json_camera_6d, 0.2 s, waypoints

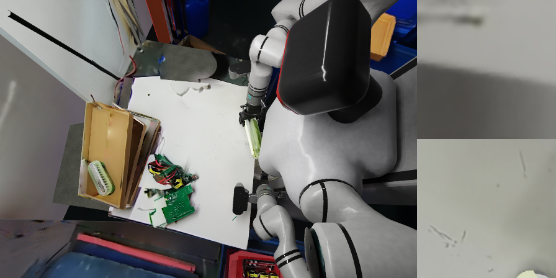R 157 -68 772, 5 45 89, 96 -28 9, 45. L 218 154 812, 21 -18 96, 6 -98 -20, 6. Camera 747, 0 -28 -96
{"right": {"position": [0.157, -0.068, 0.772], "rotation": [-0.290, -0.846, 0.447, 0.956, -0.281, 0.086], "gripper": 0.045}, "left": {"position": [0.218, 0.154, 0.812], "rotation": [-0.977, -0.096, 0.191, 0.057, -0.978, -0.200], "gripper": 0.006}}

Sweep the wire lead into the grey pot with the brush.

{"right": {"position": [0.157, -0.068, 0.772], "rotation": [-0.291, -0.846, 0.447, 0.955, -0.283, 0.086], "gripper": 0.043}, "left": {"position": [0.217, 0.150, 0.811], "rotation": [-0.978, -0.091, 0.187, 0.051, -0.977, -0.209], "gripper": 0.000}}
